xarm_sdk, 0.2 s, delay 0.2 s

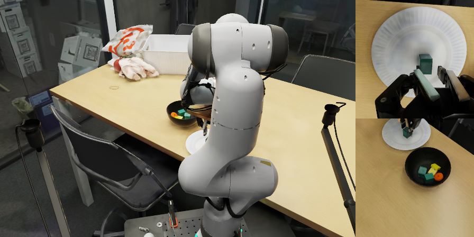R 453 -69 55, 1 0 -100, 67 75 1, 42. Camera -515 197 842, 81 -11 -57, -13 -99 -1
arm.set_servo_cartesian([453.1, -69.2, 54.9, 179.5, 0.3, 138.2])
arm.set_gripper_position(408)

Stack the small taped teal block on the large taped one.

arm.set_servo_cartesian([482.1, -58.1, 106.8, 180.0, -0.3, 122.9])
arm.set_gripper_position(406)
